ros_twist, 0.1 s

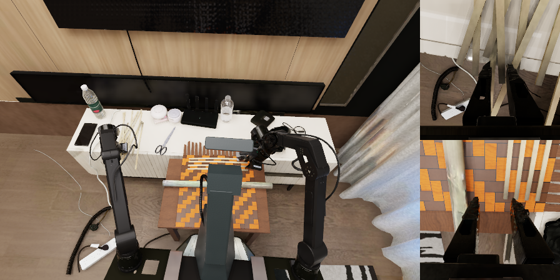R 360 -125 124, -1 38 -93, 100 4 0, 29. L 451 528 18, 36 7 -93, 19 -98 -1, 17. Camera -147 26 1049, 56 3 -83, 6 -100 1

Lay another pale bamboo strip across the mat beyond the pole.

right_twist: {linear: {x: 0.000, y: 0.000, z: 0.000}, angular: {x: 0.00, y: 0.00, z: 0.00}}
right_gripper: {position: 0.030}
left_twist: {linear: {x: 0.000, y: 0.000, z: 0.000}, angular: {x: 0.00, y: 0.00, z: 0.00}}
left_gripper: {position: 0.016}
